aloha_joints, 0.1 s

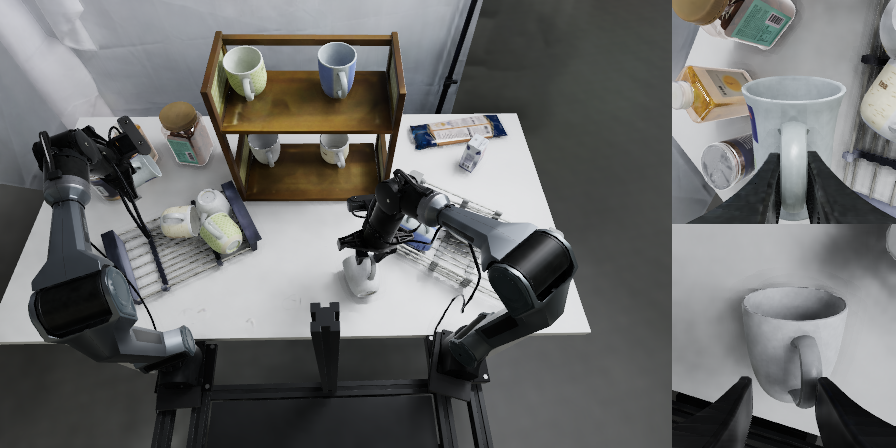R joints 53 91 -56 12 62 18, 193 -105 122, -11 17 -98, 19 -96 -19, 37. L joints 17 83 -76 -6 57 79, 352 406 246, 51 10 -85, -70 -52 -48, 13. Camera -162 -22 900, 49 -2 -87, -2 -100 0
[0.294, 1.441, -1.319, -0.111, 0.996, 1.376, 0.13, 0.917, 1.580, -0.976, 0.213, 1.077, 0.310, 0.37]

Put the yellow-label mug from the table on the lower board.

[0.294, 1.441, -1.319, -0.111, 0.996, 1.376, 0.00, 0.911, 1.602, -1.042, 0.201, 1.166, 0.326, 0.36]
